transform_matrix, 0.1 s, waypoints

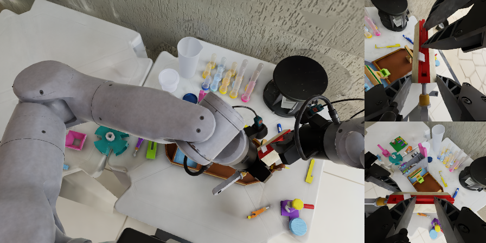R 352 -137 339, 19 41 -89, 80 -59 -10, 33. L 284 -97 311, 16 -47 -87, -52 -79 33, 46. Camera 100 12 897, 37 13 -92, 34 -94 0
right matrix: 0.570 0.799 0.192 0.352 0.693 -0.593 0.411 -0.137 0.442 -0.101 -0.891 0.339; gripper: 0.033
left matrix: 0.837 -0.524 0.158 0.284 -0.402 -0.785 -0.471 -0.097 0.370 0.330 -0.868 0.311; gripper: 0.046

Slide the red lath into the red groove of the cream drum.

right matrix: 0.569 0.800 0.188 0.346 0.693 -0.590 0.414 -0.132 0.442 -0.105 -0.891 0.340; gripper: 0.000
left matrix: 0.837 -0.525 0.158 0.283 -0.403 -0.784 -0.472 -0.097 0.371 0.331 -0.868 0.311; gripper: 0.000
